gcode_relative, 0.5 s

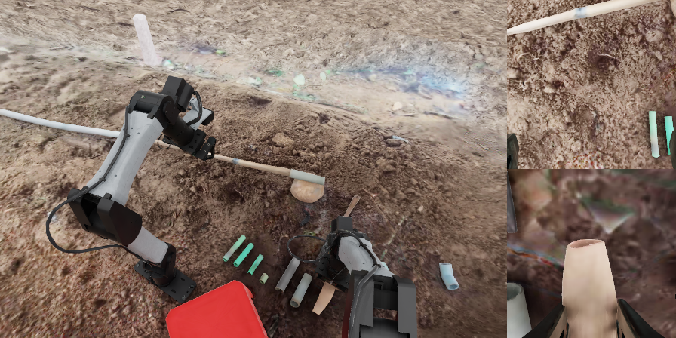R 247 -171 394, 1 -3 -100, 1 -100 3, 33. L 278 313 670, 45 1 -89, 2 -100 -1, 98. Camera -143 -142 1254, 56 35 -75, 53 -85 0

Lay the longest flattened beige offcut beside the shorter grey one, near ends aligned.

T1 G91 G1 X-0.3 Y-0.5 Z-7.1 A0.1 B0.1 C-0.1 S26.4
T2 G91 G1 X0.0 Y0.0 Z0.0 A0.0 B0.0 C0.0 S98.2
